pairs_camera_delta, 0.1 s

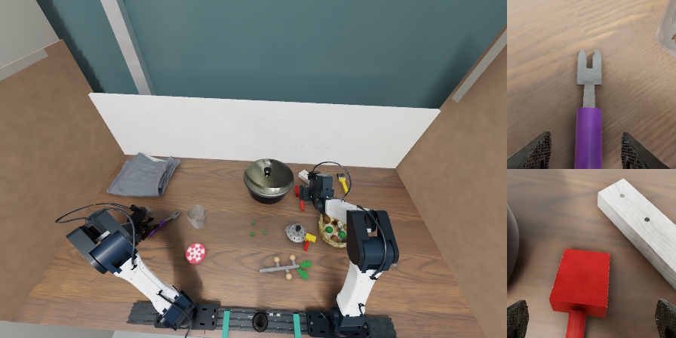R 258 95 978, -8 -15 99, 100 -5 8, 74. L -428 230 884, 51 -6 86, 76 49 -42, 42. Camera 882, 2 -67 -74

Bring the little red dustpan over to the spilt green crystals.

R: position x=-1 y=+12 z=+8 rotation rx=-1.8 ry=+0.3 rz=-0.4 grip=-1 | L: rotation rx=+0.0 ry=+0.0 rz=+0.0 grip=+1
